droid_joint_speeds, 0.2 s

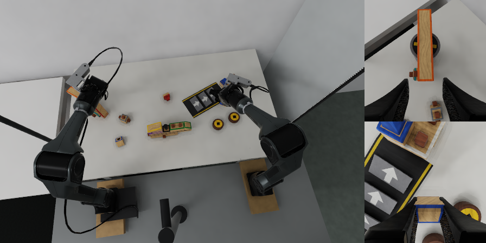R joints 18 102 -63 -15 49 57, 371 -226 63, 22 -14 -97, -51 -86 1, 31. L joints -15 94 -76 33 65 -78, 375 337 182, 30 42 -85, 81 -58 0, 49. Camera -46 -5 908, 37 -2 -93, -9 -100 -2

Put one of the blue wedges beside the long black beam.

[0.22, 0.07, -0.14, 0.00, 0.08, 0.05, 1.00, 0.00, 0.00, 0.00, 0.00, 0.00, 0.00, 0.48]
